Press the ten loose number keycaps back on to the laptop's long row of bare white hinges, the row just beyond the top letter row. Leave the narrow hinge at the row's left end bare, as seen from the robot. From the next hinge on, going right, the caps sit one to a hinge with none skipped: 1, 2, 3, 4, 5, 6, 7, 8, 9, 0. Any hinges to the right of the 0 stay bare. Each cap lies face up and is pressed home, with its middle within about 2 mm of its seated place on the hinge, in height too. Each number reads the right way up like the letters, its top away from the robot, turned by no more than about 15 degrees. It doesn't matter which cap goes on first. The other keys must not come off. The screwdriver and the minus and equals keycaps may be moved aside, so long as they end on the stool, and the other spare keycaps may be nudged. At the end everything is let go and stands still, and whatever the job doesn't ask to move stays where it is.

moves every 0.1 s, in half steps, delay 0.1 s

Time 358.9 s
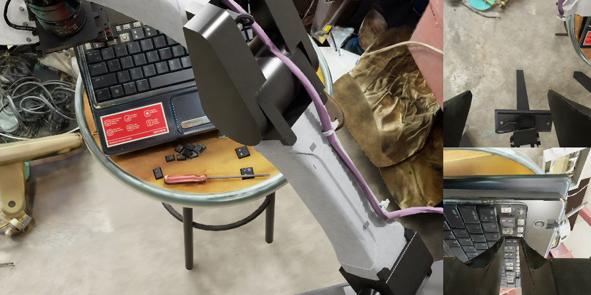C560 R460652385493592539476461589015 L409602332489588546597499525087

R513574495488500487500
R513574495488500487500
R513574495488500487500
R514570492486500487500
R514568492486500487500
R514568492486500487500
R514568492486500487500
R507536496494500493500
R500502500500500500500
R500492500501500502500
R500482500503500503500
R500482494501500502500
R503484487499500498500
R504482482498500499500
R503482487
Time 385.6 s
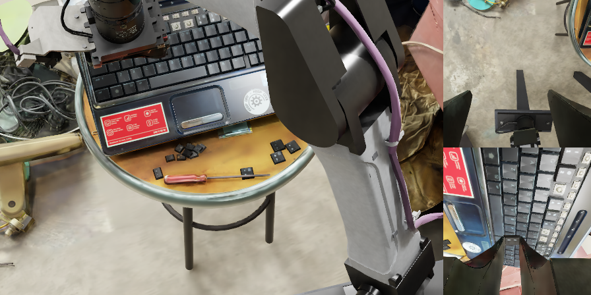C560 R478649376494597525472475593015 L409602332489588546597499525087

R448474545519504503500
R458476536517504502500
R466482529515504502500
R475488521515504502500
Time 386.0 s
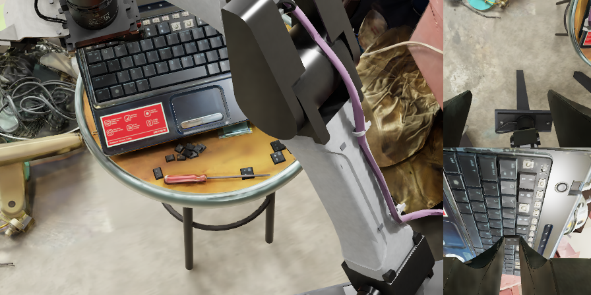C560 R469649383493595531473468591015 L409602332489588546597499525087

R477494516513504503500
R477492516514504505500
R479492514513502503500
R482488511511502503500
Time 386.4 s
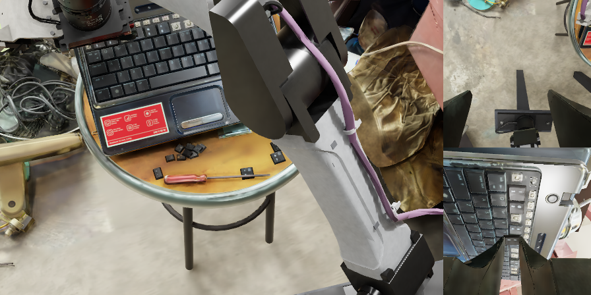C560 R468650385493594533474466590015 L409602332489588546597499525087

R486492508509502502500
R487496507509502502500
R489498505509502502500
R492496502506502500500
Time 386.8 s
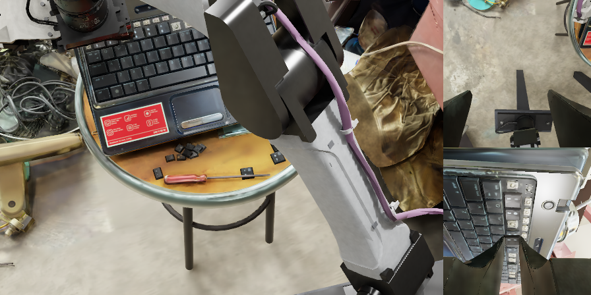C560 R466651386492593535474464590015 L409602332489588546597499525087

R498496499
R498496499
R498496499
R498494499
R498494499
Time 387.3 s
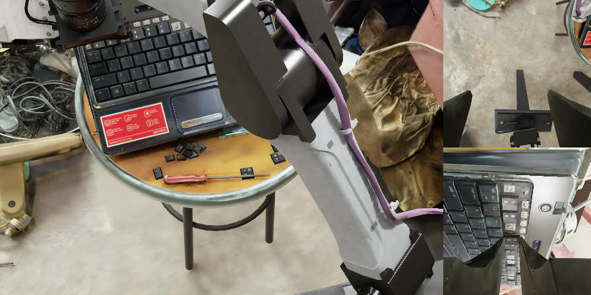C560 R466652386492593536475464590015 L409602332489588546597499525087

R498494499
R498494501
R501496502
R501496502
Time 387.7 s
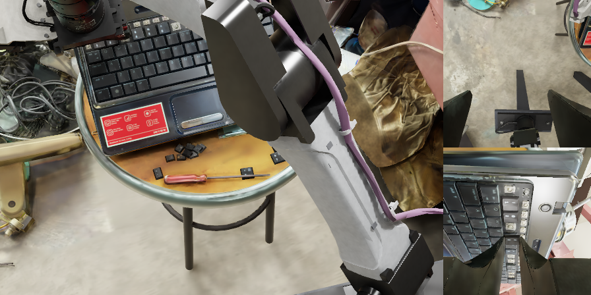C560 R466651386493593537475462589015 L409602332489588546597499525087

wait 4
R498504501
R500512500499500498500
R500520500
R500526500497500497500
R501526498497500495500
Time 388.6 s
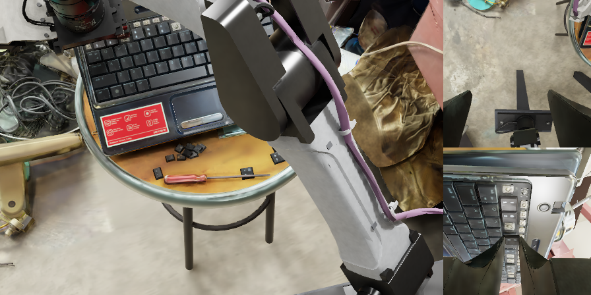C560 R465652386493592538475462589015 L409602332489588546597499525087

R503526497495500495500
R503518497
R504512499
R506518498
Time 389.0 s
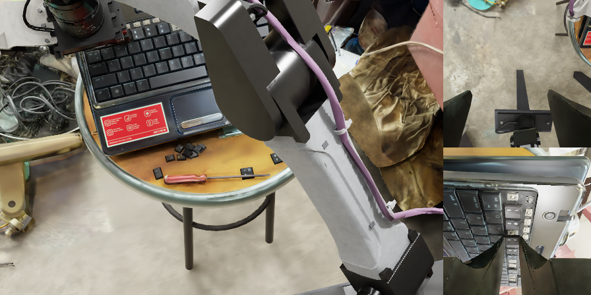C560 R465654386494593537475463589015 L409602332489588546597499525087

R506526500495500497500
R508532500495500495500
R508536500495502495500
R508540500493502496500
R510544499492502494500
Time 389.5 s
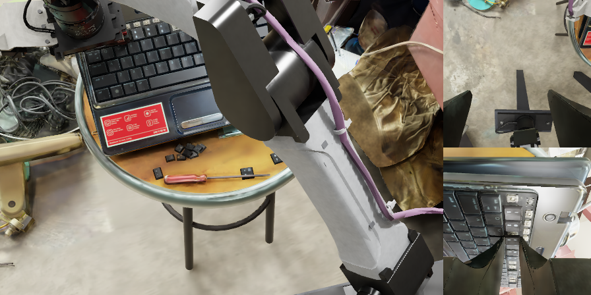C560 R465654386494593537475463589015 L409602332489588546597499525087

R512550499490502494500
R512550497490500494500
R511544495490500494500
R511542493490500494500
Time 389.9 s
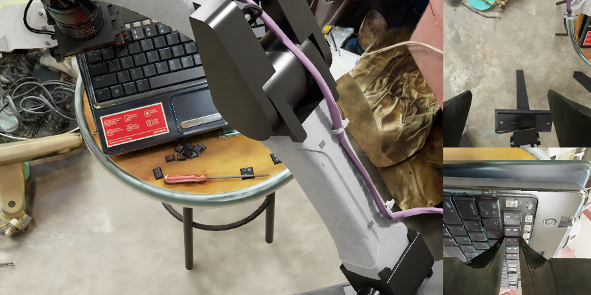C560 R465656387495593537475463589015 L409602332489588546597499525087

R511542493490500494500
R511542493490500494500
R511542495490500494500
R511542495490500494500
R511542493490500494500
R511542493490500494500
R505520497495500497517
R500500500500500500517
R500500500500500500512
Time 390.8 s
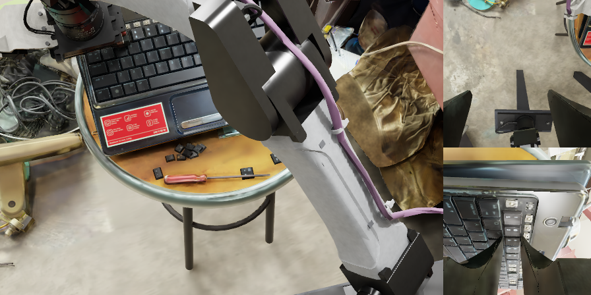C560 R465656386496593537475463590024 L409602332489588546597499525087

R498498507
R496486509505498503500
R496472509506498507500
R496444509511498512500
R494418510515498517500
R518418489509498512500
R541420468504496509500
R558432454500496506500
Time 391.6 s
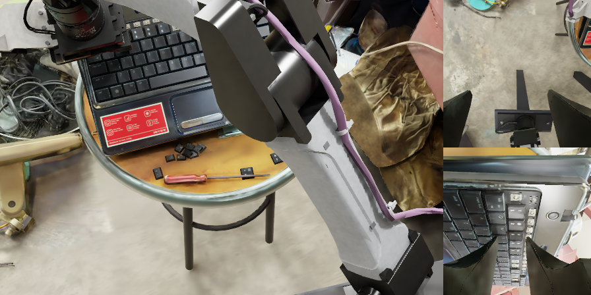C560 R467653384495593537476463590031 L409602332489588546597499525087

R566452452497496503500
R568470453494496502500
R571480456494494500500
R572484460494494502500
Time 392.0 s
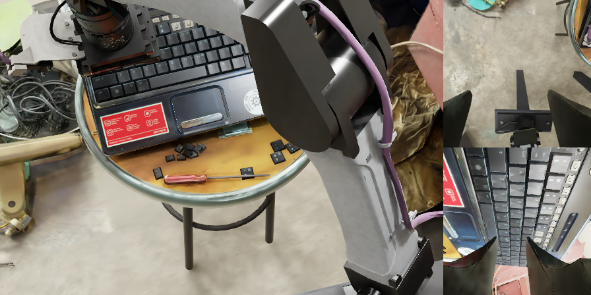C560 R478651375498595533474468591031 L409602332489588546597499525087

R570484461494494502500
R570486461492494502500
R568492461492494502470
R568498461492494502470
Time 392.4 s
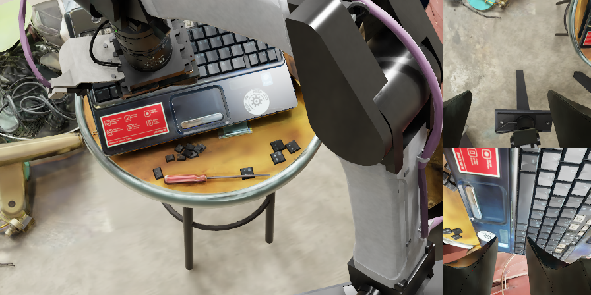C560 R491653368502596526472475593023 L409602332489588546597499525087

R567500462494494502486
R565506462494492502500
R565510464492492502500
R565514464492492502500
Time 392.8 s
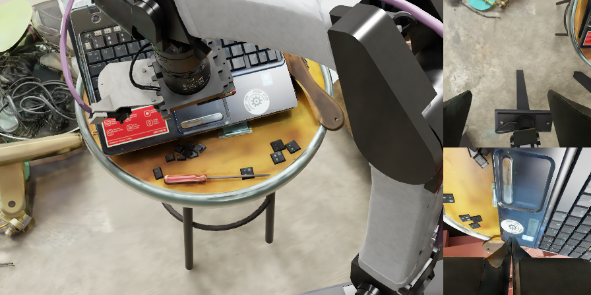C560 R503657361506598520471483594000 L409602332489588546597499525087

R560522468492494502500
R552526470492492502500
R543524476494492502500
R536518480494494502500
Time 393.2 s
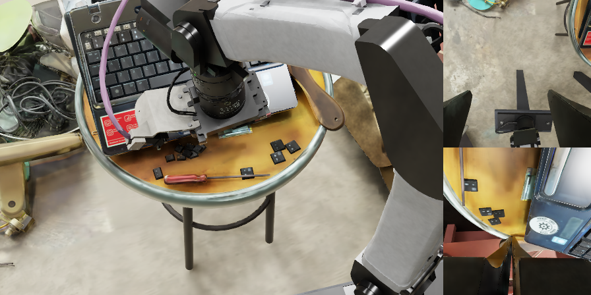C560 R513663355509599514469490595000 L409602332489588546597499525087

R520504491499494504500
R511504495502494506500
R506506498502494506500
R509508496499496504500
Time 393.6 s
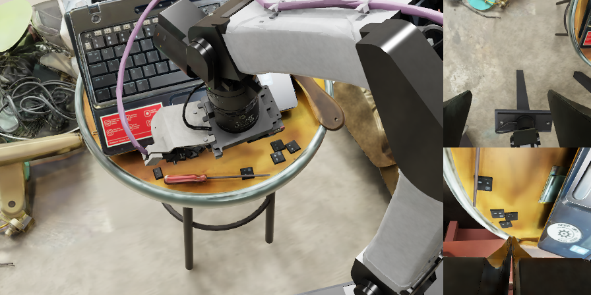C560 R517667352511599511468493594000 L409602332489588546597499525087

R508506498499496504500
R507508496
R506504498
R506506498
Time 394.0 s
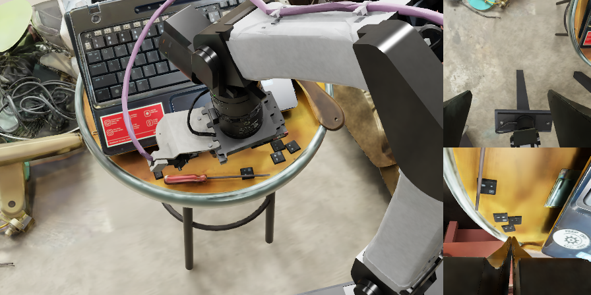C560 R519670352511599510467494594000 L409602332489588546597499525087

R502508501
R502508499
R502504499
hold
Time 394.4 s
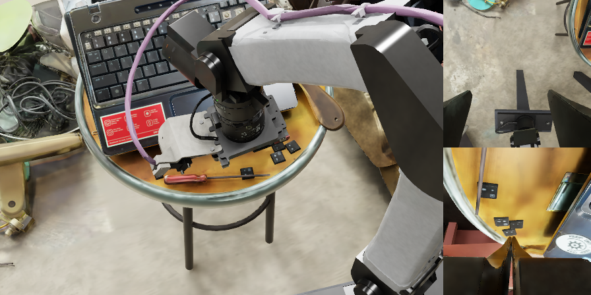C560 R519671351511599511467493594000 L409602332489588546597499525087

hold
hold
R505510497494500502500
R507516494491500498500
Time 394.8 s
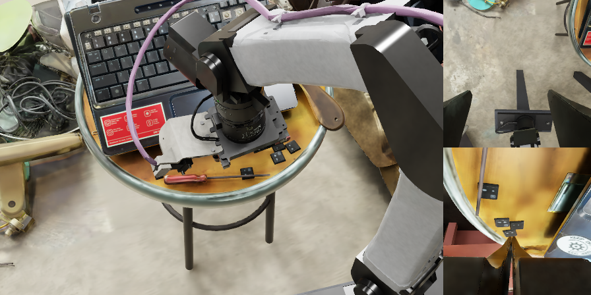C560 R519672351510599510467494594000 L409602332489588546597499525087

R506522492490500494500
R506520492492500494500
R505514495495500497500
R503510495495502497500
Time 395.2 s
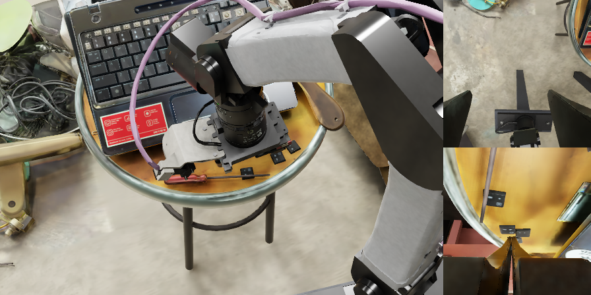C560 R520675350513599506467499594000 L409602332489588546597499525087

R505514495495500497500
R505514495495500495500
R503510495
R501506498
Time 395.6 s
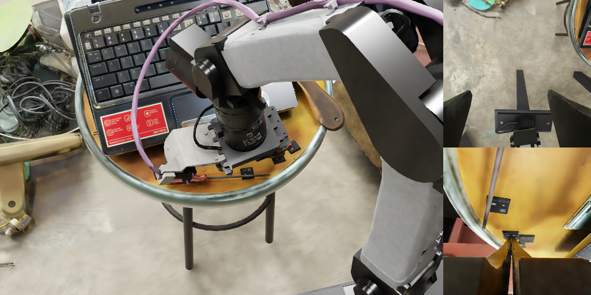C560 R521677350515599503467502594000 L409602332489588546597499525087

R501504498498502499500
R501506498
R501504498
R501504498
R501504498
R501504498
R501504498
R501504498
R501504498
R501504498
R498506494
R496506491496500501500
R488506487
R482506486
R482506486
R478506485
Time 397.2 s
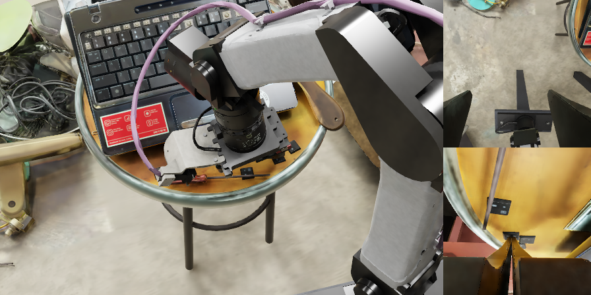C560 R521677349517598504467502594000 L409602332489588546597499525087

R471506483495502505500
R468506481493502506500
R464506481492502508500
R459506480492502508500
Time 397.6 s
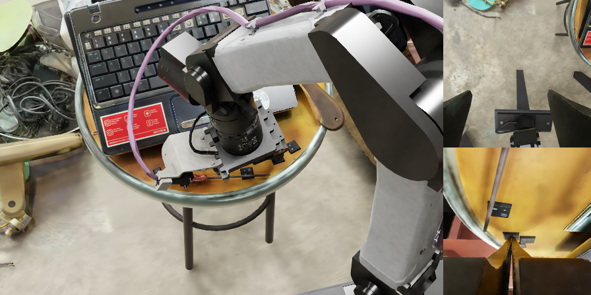C560 R521677349520598505467501594000 L409602332489588546597499525087

R458506480492502510500
R462506481492502510500
R467504484490502511500
R469504485490502511500
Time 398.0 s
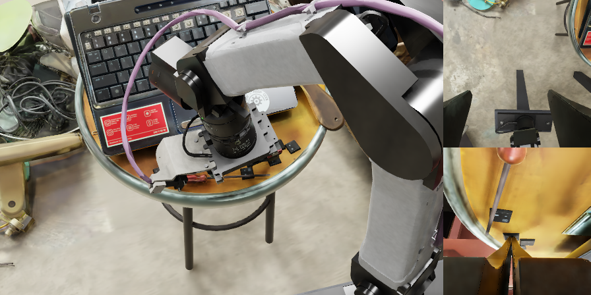C560 R519677348521598506467501594000 L409602332489588546597499525087

R469504485491502513500
R469504485491502513500
R469504485491502513500
R469504485491502513500
R471504485491502513500
R481500492496500507500
R491496498499500504500
R499494502502500501500
R495484505505500505500
R489476507508500508500
R489472507509500510500
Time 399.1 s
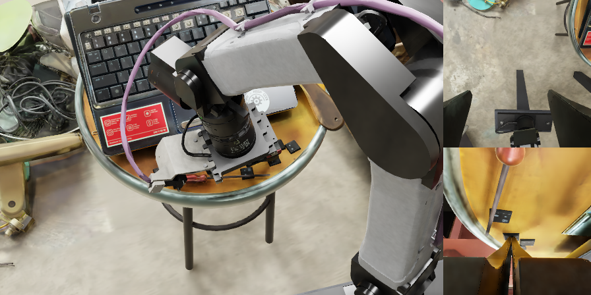C560 R519677348521598506468501595000 L409602332489588546597499525087

R488472509509500510500
R487476507505500519500
R487480505499498527500
R485480504495498535500
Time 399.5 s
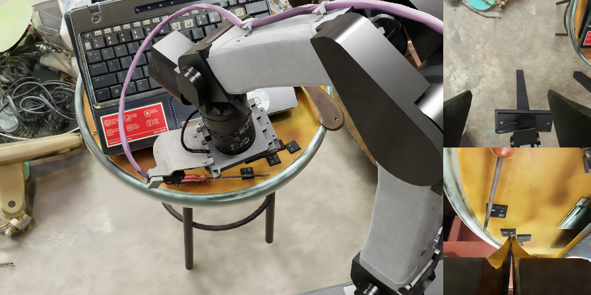C560 R518675349516598507468498595000 L409602332489588546597499525087

R484482502491496537500
R484488500493494529531
R485490498497494519531
R487490497501494512522
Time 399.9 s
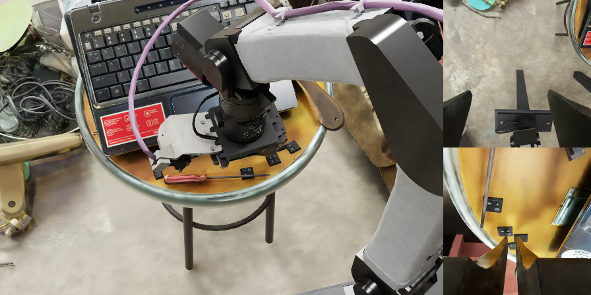C560 R517675350502600503469498595019 L409602332489588546597499525087

R492490500502496508500
R492486502504498507500
R493486504503498505500
R495488503
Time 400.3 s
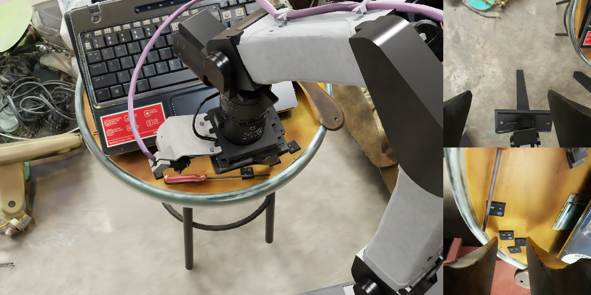C560 R516675349499600502468498595031 L409602332489588546597499525087

R499494502
hold
hold
hold
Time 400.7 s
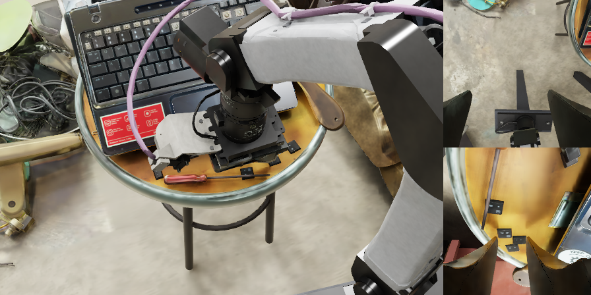C560 R516674350498600503467496594031 L409602332489588546597499525087

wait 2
R501508498498500499500
R505514495495500495500
R506518492492500494500
R506524490492500494500
R508528490490500492500
R509530487489500490500
R508526490490500492500
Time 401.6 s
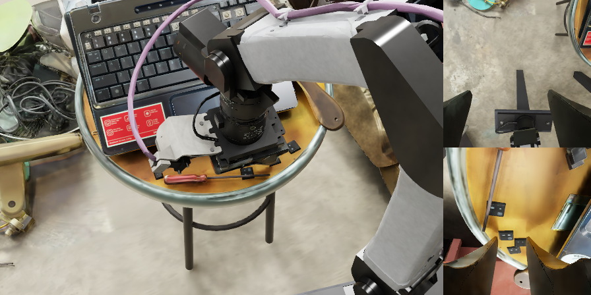C560 R516675349499600501467499595031 L409602332489588546597499525087

R506522492492500494500
R506518492495500495500
R504516493495500495500
R504516493495500495500
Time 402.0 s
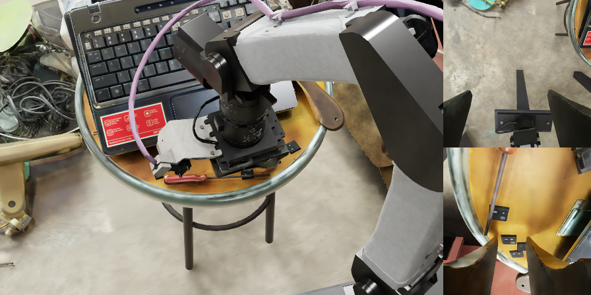C560 R517677348501600499467501595031 L409602332489588546597499525087

R504516493495500495493
R505516495495500495493
R505514495495500495491
R503512495495500497495
R503508495497500497487
